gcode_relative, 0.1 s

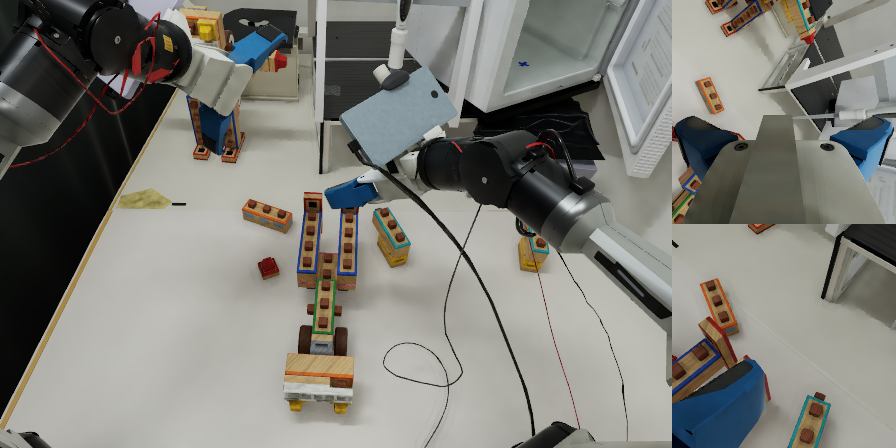R 368 -80 231, 64 44 -63, 63 -77 9, 81. L 428 71 334, 72 -25 -64, 47 -50 73, 47. Camera -136 -16 705, 66 -5 -75, -3 -100 5

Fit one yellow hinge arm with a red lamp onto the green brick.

T1 G91 G1 X7.9 Y-9.6 Z3.8 A0.7 B-1.1 C-1.8 S82.1
T2 G91 G1 X1.4 Y-0.1 Z-6.6 A-1.3 B1.5 C1.1 S48.0
